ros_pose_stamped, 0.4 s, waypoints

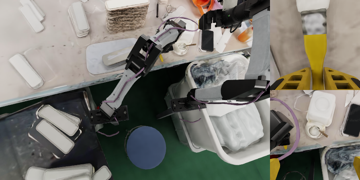R 286 -278 319, 49 -1 -87, 0 -100 1, 94. L 348 -119 39, 22 6 -97, 10 -99 -3, 17. Camera -100 159 769, 28 -12 -95, -15 -99 8
right_pose: {position: {x: 0.2861, y: -0.2776, z: 0.3188}, orientation: {x: 0.967, y: 0.001, z: 0.254, w: 0.007}}
right_gripper: {position: 0.0944}
left_pose: {position: {x: 0.3475, y: -0.1187, z: 0.0390}, orientation: {x: -0.992, y: -0.047, z: -0.112, w: 0.023}}
left_gripper: {position: 0.0165}

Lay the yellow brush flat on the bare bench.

right_pose: {position: {x: 0.2860, y: -0.2775, z: 0.3188}, orientation: {x: 0.967, y: 0.001, z: 0.254, w: 0.007}}
left_pose: {position: {x: 0.3486, y: -0.0170, z: 0.0787}, orientation: {x: -0.991, y: -0.050, z: -0.123, w: 0.010}}
left_gripper: {position: 0.0000}
